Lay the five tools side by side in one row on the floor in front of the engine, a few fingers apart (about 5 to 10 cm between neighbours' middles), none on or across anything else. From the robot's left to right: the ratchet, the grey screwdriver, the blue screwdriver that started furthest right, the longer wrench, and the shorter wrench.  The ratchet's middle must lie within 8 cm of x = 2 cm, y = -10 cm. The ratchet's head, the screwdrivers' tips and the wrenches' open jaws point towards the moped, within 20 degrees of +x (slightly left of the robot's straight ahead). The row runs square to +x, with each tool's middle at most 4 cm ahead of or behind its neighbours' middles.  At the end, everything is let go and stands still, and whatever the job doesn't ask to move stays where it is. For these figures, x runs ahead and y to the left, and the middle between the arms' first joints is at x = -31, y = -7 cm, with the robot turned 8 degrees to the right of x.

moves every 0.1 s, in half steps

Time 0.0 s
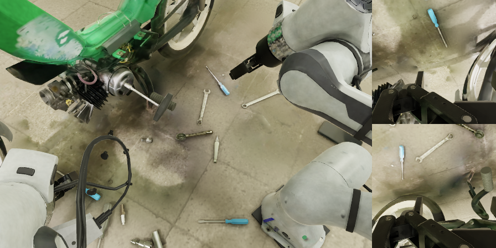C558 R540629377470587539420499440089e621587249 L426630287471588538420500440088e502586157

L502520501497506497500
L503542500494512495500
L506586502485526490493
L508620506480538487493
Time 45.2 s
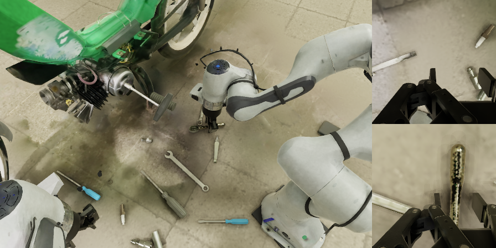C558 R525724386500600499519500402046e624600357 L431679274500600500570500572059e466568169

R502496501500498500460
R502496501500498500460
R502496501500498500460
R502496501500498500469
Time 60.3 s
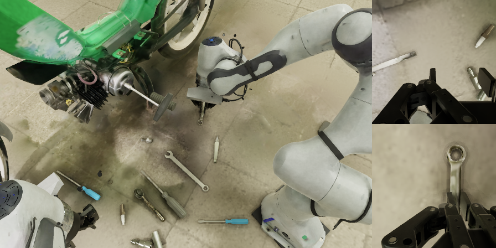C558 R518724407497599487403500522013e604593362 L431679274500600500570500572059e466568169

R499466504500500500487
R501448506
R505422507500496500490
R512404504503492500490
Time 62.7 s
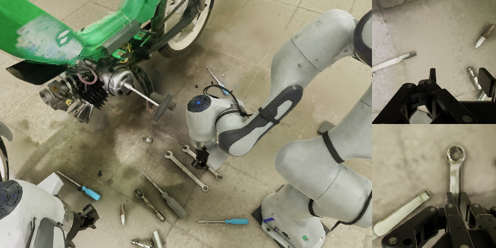C558 R521723340514598486430500429014e601580351 L431679274500600500570500572059e466568169

R466506524510500510490
R468502523508500509490
R470500522508500509490
R470500522508498509490
R470500522508498509490
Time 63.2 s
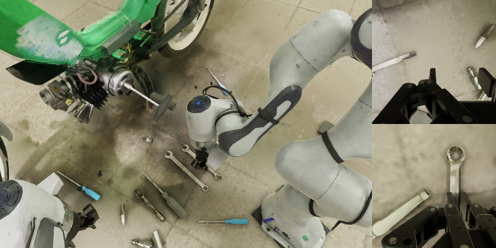C558 R520724341513598487430500429014e600580351 L431679274500600500570500572059e466568169

R470500522508498509490
R474498520507500508490
R480498515505500504490
R489498507
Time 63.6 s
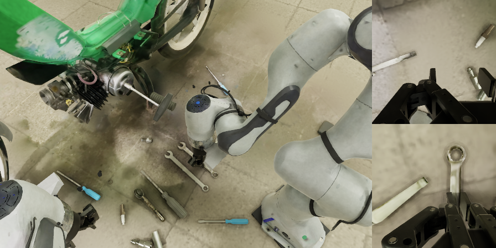C558 R517723343510599490430500428013e599580351 L431679274500600500570500572059e466568169

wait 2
R504500498
R504500498
R504500498
R504500498
R504500498
R504500498
R504500498
R504500498
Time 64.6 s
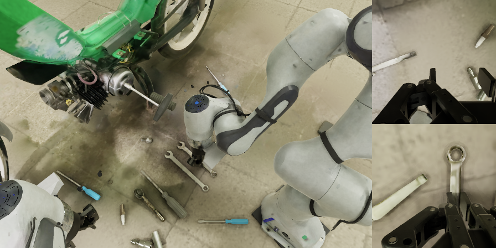C558 R516723344510599491430500428013e598580351 L431679274500600500570500572059e466568169

R504500498500500500525
R504500498500500500525
R504494498500500500525
R504486498500500500517
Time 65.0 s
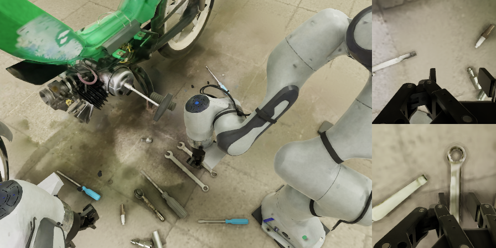C558 R516723344510599490430500428036e599580351 L431679274500600500570500572059e466568169

R503468497
R503454497
R506428502498494499500
R508410506497488500500
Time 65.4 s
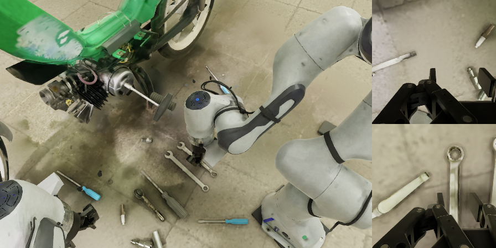C558 R517718344510599492430501429038e602578348 L431679274500600500570500572059e466568169

R514416534497464503500
R519428556497442507500
R521452576492424509500e605556507
R518464589492414514500
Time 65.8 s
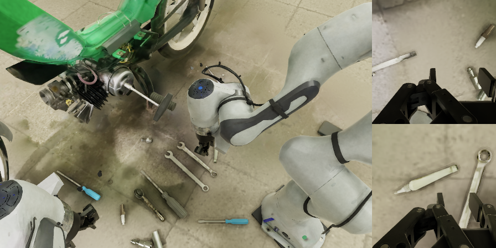C558 R522709354514599500454506412038e612577342 L431679274500600500570500572059e466568169

R514472601491408518500
R511476604489406520500
R513482608488400518500
R515484612488396518500
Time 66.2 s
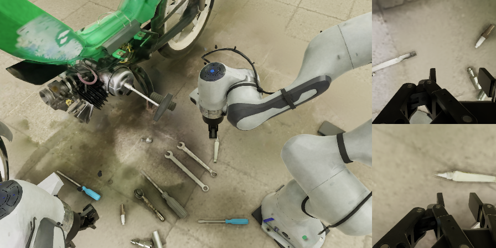C558 R527707369510599503494504400038e621583342 L431679274500600500570500572059e466568169

R517484619487392520506
R508488589487420516505
R509488592486418517505
R500492564489436514500
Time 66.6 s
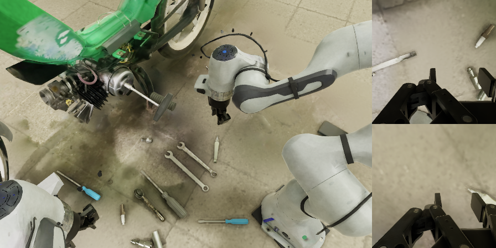C558 R532705386504600502544501410044e631591344 L431679274500600500570500572059e466568169

R506492582487422513500
R504494565488438511500
R509496584487424513500
R503500564487438513500
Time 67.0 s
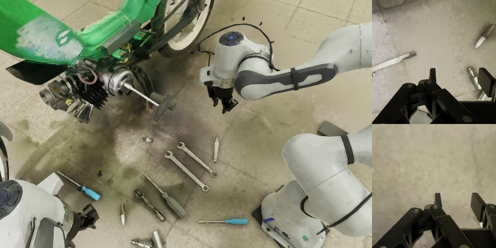C558 R536704398501600501572500431044e634597346 L431679274500600500570500572059e466568169

R506500582483424512500
R500504561484438510500
R502504581481422511500
R495506560481438511500
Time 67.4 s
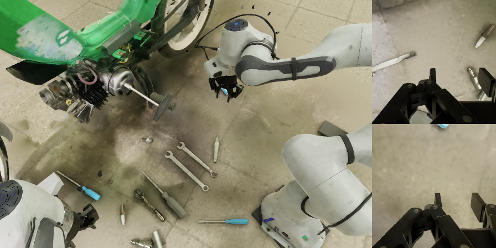C558 R540702410501600499591499459044e635602349 L431679274500600500570500572059e466568169

R503506579478422508505
R497510554478438508505
R504510575475422508505
R495512550477440507500
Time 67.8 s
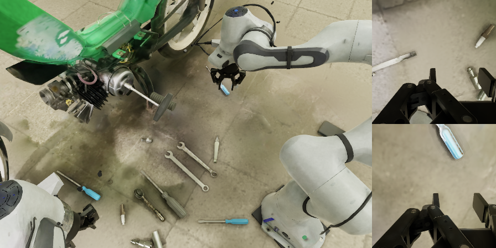C558 R543701423503600496600496493049e633607355 L431679274500600500570500572059e466568169

R505512568472424506500
R510514583472410503500
R510516577472416503500
R504520565473430504500
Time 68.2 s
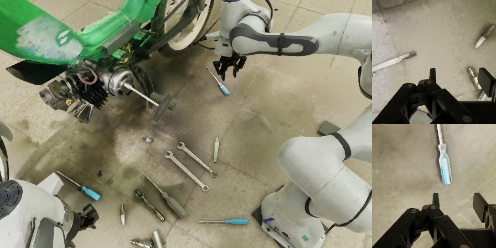C558 R547699435509599493595494529049e628610360 L431679274500600500570500572059e466568169

R493526531478456505500
R491530505479476507500
R490532490482486506500
R494532482482492506500
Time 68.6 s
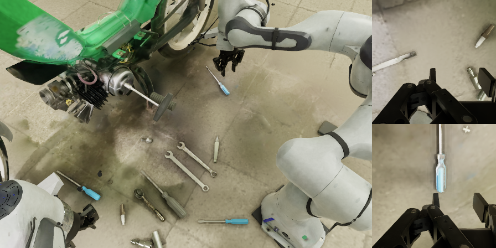C558 R547699441511599491589495544049e623612364 L431679274500600500570500572059e466568169

R494532482485492506500
R494530482485494506500
R490528484487496507500
R489522488489498507500
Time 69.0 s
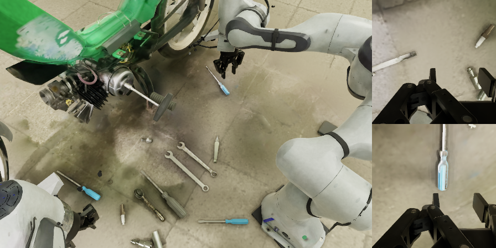C558 R547702439510599487588498547049e624615365 L431679274500600500570500572059e466568169

R491514492492500504500
R494504495
R498496499
R501490498
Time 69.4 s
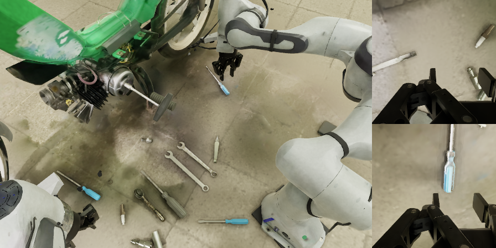C558 R546704439508598483588501547049e624618366 L431679274500600500570500572059e466568169

R504490498
R506492499
R507492501
R507492501
R507492501
R507494501
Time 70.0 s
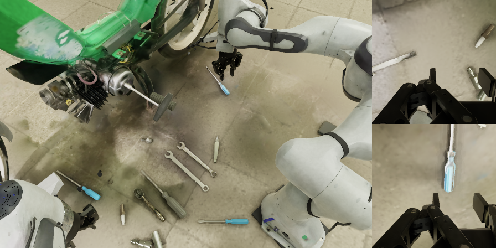C558 R545703439508598483588501547049e623618366 L431679274500600500570500572059e466568169

R506496499
R504498498
R503500497
R503504497
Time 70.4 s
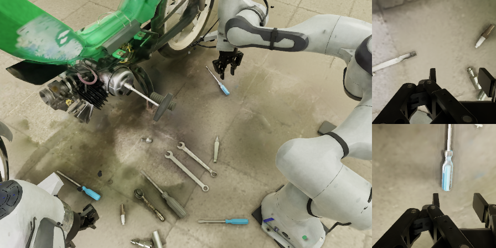C558 R546702439509598484588500547049e623617366 L431679274500600500570500572059e466568169

R501504496
R501504496
R501504496
R501504498
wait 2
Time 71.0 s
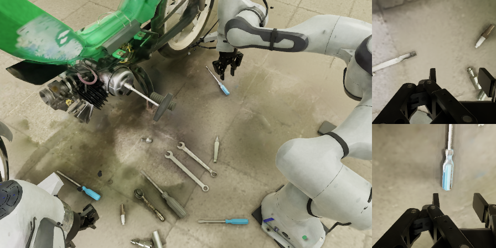C558 R546703439509598484588500547049e623617366 L431679274500600500570500572059e466568169

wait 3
R501526496
R502554491
R502572488
R499576492
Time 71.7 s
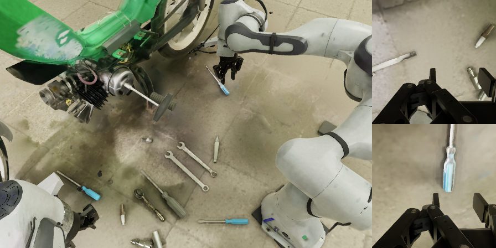C558 R547709437510598482588500547049e624618366 L431679274500600500570500572059e466568169

R498568496e517550504
R492550501505502504500e517552504
R486542502505502507500
R482540503505504507500
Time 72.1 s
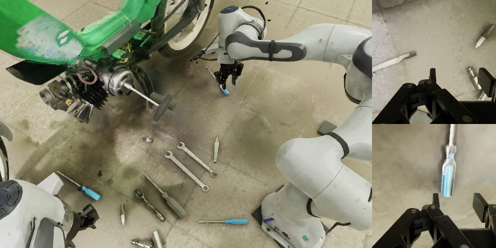C558 R549715435511598483587498549049e625620366 L431679274500600500570500572059e466568169

R482540503505504507500
R482536503503504505500
R481534505503504505500
R481534505503506505500e511554506
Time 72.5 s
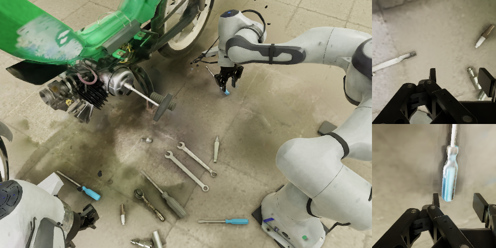C558 R550718435511598483587498549049e625622366 L431679274500600500570500572059e466568169

R479532507503506505500e511554506
R479532504503506505500
R480530502502504507500
R482524503503504505500
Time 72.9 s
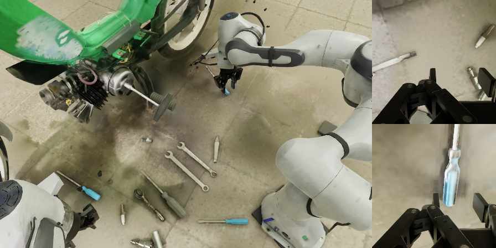C558 R549721435511598483587499548049e626624367 L431679274500600500570500572059e466568169

R483520505503504505500
R483516505503504505500
R482514503503504505500
R482514503503504505500
R481514505503504505500
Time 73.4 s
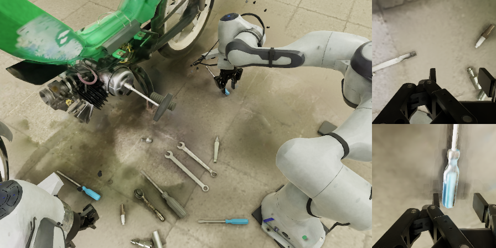C558 R550722435511598484588498548049e626625367 L431679274500600500570500572059e466568169

R480512502501504506500
R482510501501504506500
R490506500
R497502500
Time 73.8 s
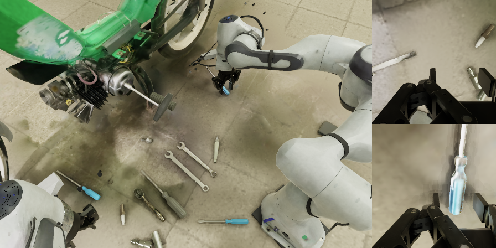C558 R547723435508598485588500547049e627629367 L431679274500600500570500572059e466568169

hold
R504496501
R504496501
hold
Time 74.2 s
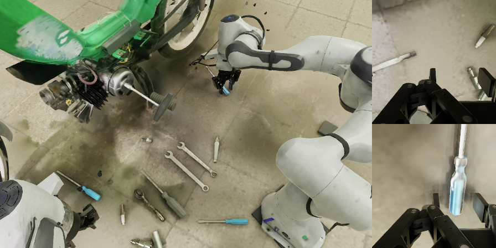C558 R547723436507599484589501546049e627630367 L431679274500600500570500572059e466568169

hold
hold
hold
hold
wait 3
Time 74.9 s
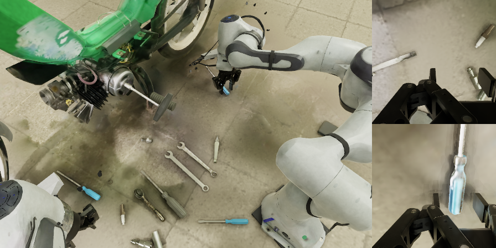C558 R547723435507598484589501546049e627630367 L431679274500600500570500572059e466568169

R499498502500498497460
R499498502500498497460
R500498503501500498460
R502498504501500498467
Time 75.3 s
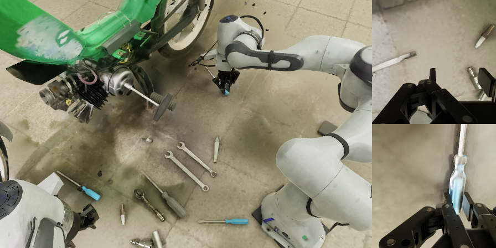C558 R547723435508598484588500547020e627629367 L431679274500600500570500572059e466568169

R505490504500500500481
R503484503500500500481
R502468501500500500481
R500450500
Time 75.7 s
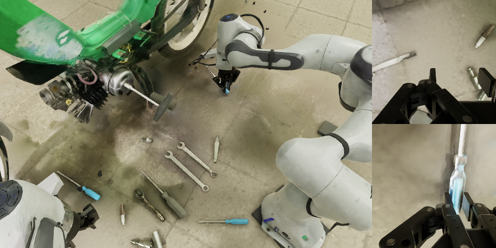C558 R547722436509598485588499547019e627629367 L431679274500600500570500572059e466568169

R497424500
R495402496
R498410470496498502490
R501426444e531472471
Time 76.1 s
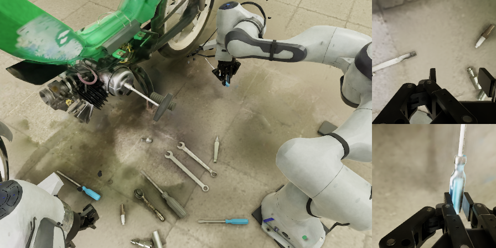C558 R546711437509599486588499547019e626624366 L431679274500600500570500572059e466568169

R509456397496494502490e558482454
R511480355497494503490
R514494326498492506490
R515498312498492506490
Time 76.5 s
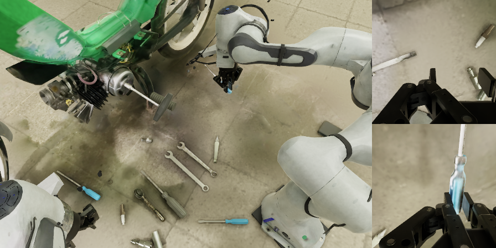C558 R546706419513598485585497552019e633621360 L431679274500600500570500572059e466568169

R511494311499492507490
R503492315501492508490
R489490319501492508490
R479488322500492510490
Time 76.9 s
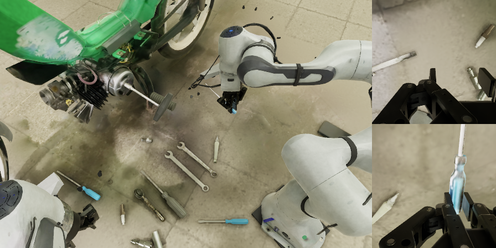C558 R548706393514598485582497557019e643620351 L431679274500600500570500572059e466568169

R465486326500492510490
R456486328500494510490
R444484334501494511490
R433484338501494511490
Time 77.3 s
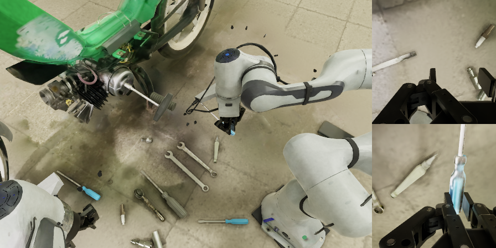C558 R543706368515598486579497561019e646619348 L431679274500600500570500572059e466568169

R422482345500492510490
R413482350500492510490
R398482359498492509490
R386482364499492507490
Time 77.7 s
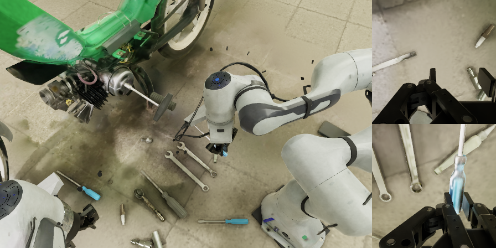C558 R533706346515598487576497565019e640618353 L431679274500600500570500572059e466568169

R380482368499492507490
R378482371498492506490
R381486374498492506490
R382488379497492503490
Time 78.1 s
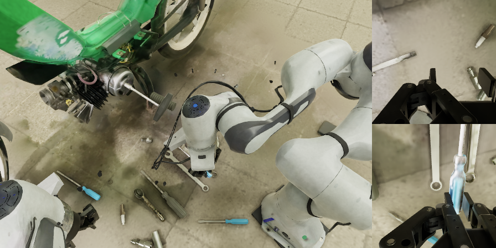C558 R517705325514598489571498570019e620618368 L431679274500600500570500572059e466568169

R398510400497494503490
R412532419
R436558451
R455574479
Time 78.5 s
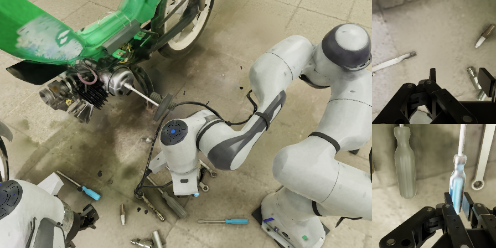C558 R507711312516598489569497573019e599616375 L431679274500600500570500572059e466568169

R468570498498504506490
R478558502498504506490
R480538502497504507490
R478524498498502509490
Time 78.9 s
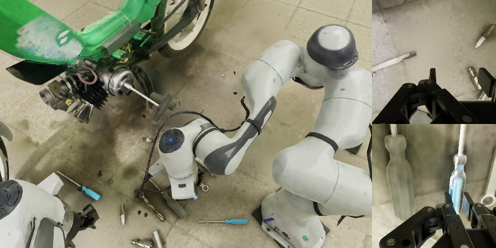C558 R506721313517598488569497572019e594618376 L431679274500600500570500572059e466568169

R477514494498502509490
R476508491498502509490
R476502491498502509490
R476500491498502509490
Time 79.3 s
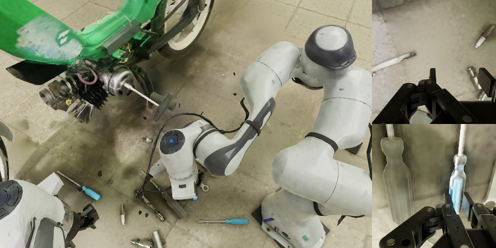C558 R506723313516598488569497572019e593618376 L431679274500600500570500572059e466568169

R476498491498502509490
R476498491498502509490
R476498491498502509490
R476498491498502509490
R482498493499502507490
R490498497
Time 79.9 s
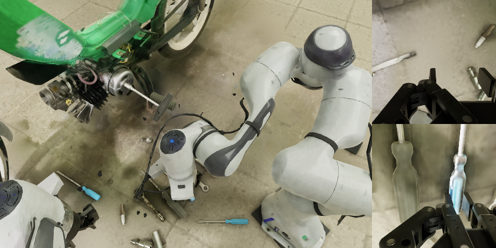C558 R504723312513598487570500572019e593618376 L431679274500600500570500572059e466568169

R496498499
hold
hold
hold
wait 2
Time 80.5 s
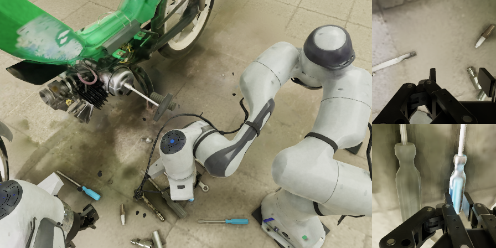C558 R503723312512598487570500572019e593618376 L431679274500600500570500572059e466568169

R502498501501500498525
R502498501501500498525
R500490500500500500525
R501484498500500500517
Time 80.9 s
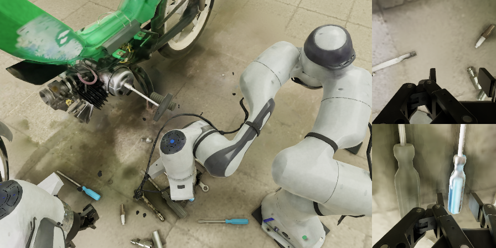C558 R503722312512599488570500572042e593618376 L431679274500600500570500572059e466568169

R501466498498500499505
R504452498
R508420499
R515394504
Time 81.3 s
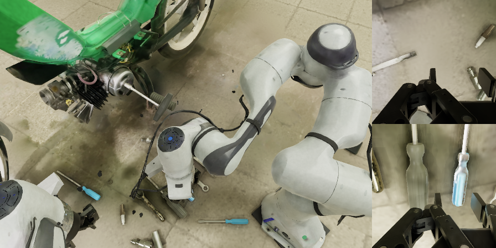C558 R501715311511599488570501571044e593616376 L431679274500600500570500572059e466568169

R518370507499500494506
R521356509500498497506
R522370508498496496510
R521388509497496497505
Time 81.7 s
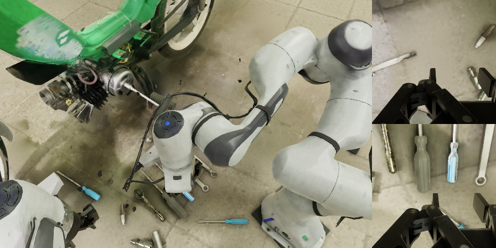C558 R501695311511599490571499570051e598611373 L431679274500600500570500572059e466568169

R521430509495496496500
R517462511494496495500
R514482511492496494500
R514488511491496495500
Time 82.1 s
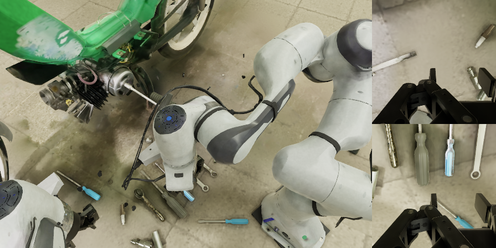C558 R502690310511599491571499570054e599609372 L431679274500600500570500572059e466568169

R511488512491496495500
R511488512491496495500
R508488512493496497500
R504490508
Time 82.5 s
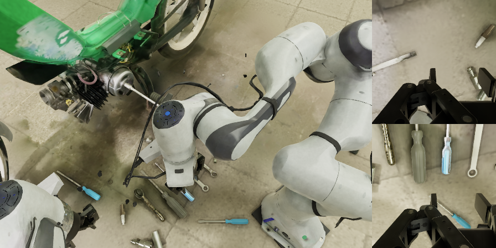C558 R503689312513598489570499571054e601609372 L431679274500600500570500572059e466568169

R503492503
R501494496
R501496493
R501498493
